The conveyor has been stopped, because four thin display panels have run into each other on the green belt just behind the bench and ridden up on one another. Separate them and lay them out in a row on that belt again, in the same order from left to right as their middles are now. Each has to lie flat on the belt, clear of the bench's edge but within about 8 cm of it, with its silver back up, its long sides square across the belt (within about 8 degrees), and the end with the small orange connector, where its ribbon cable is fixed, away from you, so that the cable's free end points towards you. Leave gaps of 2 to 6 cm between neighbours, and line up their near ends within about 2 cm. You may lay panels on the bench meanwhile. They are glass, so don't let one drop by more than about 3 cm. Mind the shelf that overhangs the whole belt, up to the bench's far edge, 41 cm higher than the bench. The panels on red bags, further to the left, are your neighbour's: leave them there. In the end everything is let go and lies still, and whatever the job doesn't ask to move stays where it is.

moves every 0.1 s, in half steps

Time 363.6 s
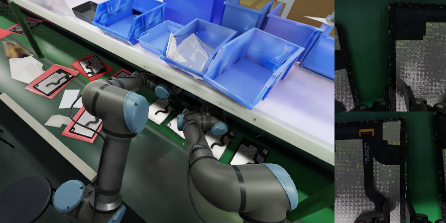C552 R539743409483597515571523434023 L514742432517597484571477434021

R495492503501486502500 L499496481500488500500
R495492503503488500500 L500496483499488498500
R495492503501488502500 L500496483500490497500
R495492503501490502500 L501494484500490497500
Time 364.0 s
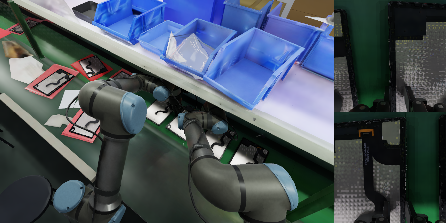C552 R539743409482597513576523439023 L513742429518597486576477439021

R495494503501490502500 L502496486500492497500
R493494505503492500500 L503496490499494498500
R493496505 L505498494
R493498505 L507500495
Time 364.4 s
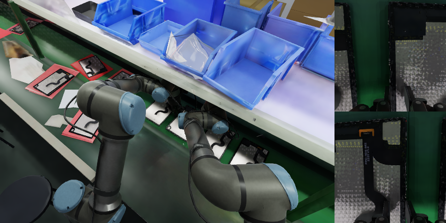C552 R539743409482597513578523442023 L512742428519597486578477442021

R493500505 L507502495
R493502505 L507504495
R493500505 L507506495
R493500505 L507506495
